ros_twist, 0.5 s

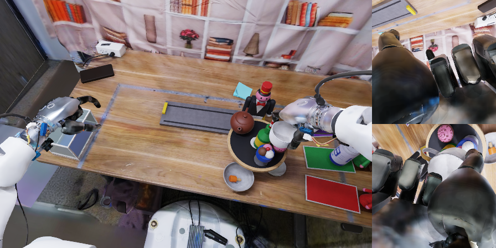R 404 -198 319, -5 9 -99, -95 -32 2, 68, tips 37 -129 242, 35 -215 242, 36 -145 142, 59 -145 137, 72 -151 118. L 404 383 271, 38 -40 -83, 91 31 27, 58, tips -50 140 227, -49 209 224, -21 160 127, 2 159 126, 18 171 111. Camera 30 28 884, 54 9 -84, 16 -99 0

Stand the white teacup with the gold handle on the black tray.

right_twist: {linear: {x: 0.029, y: 0.164, z: 0.022}, angular: {x: 0.01, y: 0.01, z: 0.62}}
right_gripper: {position: 0.024}
right_thumb: {thumb_x: 0.000, thumb_y: 0.000, thumb_z: 0.000}
right_index: {index_x: 0.000, index_y: 0.000, index_z: 0.000}
right_middle: {middle_x: 0.000, middle_y: 0.000, middle_z: 0.000}
right_ring: {ring_x: 0.000, ring_y: 0.000, ring_z: 0.000}
right_little: {little_x: 0.000, little_y: 0.000, little_z: 0.000}
left_twist: {linear: {x: 0.000, y: 0.000, z: 0.000}, angular: {x: 0.00, y: 0.00, z: 0.00}}
left_gripper: {position: 0.060}
left_thumb: {thumb_x: 0.000, thumb_y: 0.000, thumb_z: 0.000}
left_index: {index_x: 0.000, index_y: 0.000, index_z: 0.000}
left_middle: {middle_x: 0.000, middle_y: 0.000, middle_z: 0.000}
left_ring: {ring_x: 0.000, ring_y: 0.000, ring_z: 0.000}
left_little: {little_x: 0.000, little_y: 0.000, little_z: 0.000}
